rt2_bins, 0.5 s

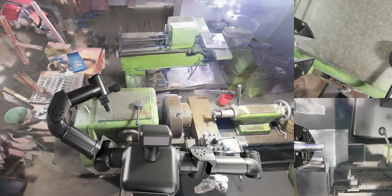R 146 -421 -287, 14 10 -99, 98 12 15, 11. L 386 337 117, 0 0 -100, -84 -55 0, 39. Camera -200 23 1154, 56 2 -83, 7 -100 2

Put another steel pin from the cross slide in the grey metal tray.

0 125 126 120 130 129 131 255 128 128 128 128 128 128 156
